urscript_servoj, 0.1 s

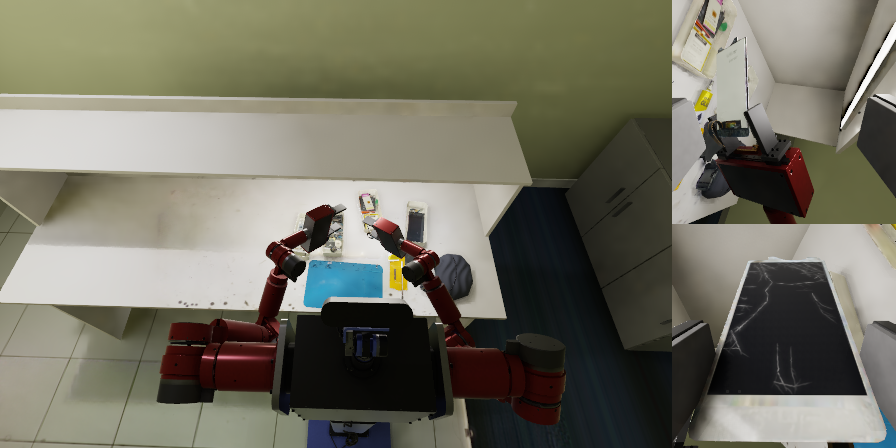R joints 128 -113 65 72 14 -49 -113, 549 -58 188, 66 66 -37, -15 -37 -92, 70. L joints -101 -120 129 -113 6 71 -81, 520 62 293, 66 -67 -33, 28 -19 94, 78. Camera -160 43 1329, 53 2 -85, 3 -100 -1
servoj([2.2290, -1.9698, 1.1270, 1.2590, 0.2422, -0.8481, -1.9779]) # right
rq_move(26) # right
servoj([-1.7649, -2.0939, 2.2484, -1.9808, 0.1004, 1.2369, -1.4175]) # left
rq_move(0) # left

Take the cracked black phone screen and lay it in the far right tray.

servoj([2.3247, -1.9581, 1.1259, 1.1009, 0.0397, -0.9460, -2.1026]) # right
rq_move(64) # right
rq_move(3) # left
